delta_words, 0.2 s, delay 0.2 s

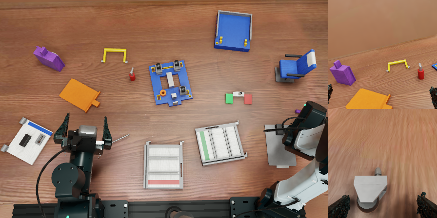R 541 882 220, 86 50 13, 17 -3 -99, 61. L -206 713 219, 2 8 100, 97 24 -3, 90. Camera 899, 0 95 33, 100 0 0

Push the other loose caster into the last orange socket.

R right 15 down 2 away 14 tipaway 1 ccw 1 close 1 L right 0 tipaway 0
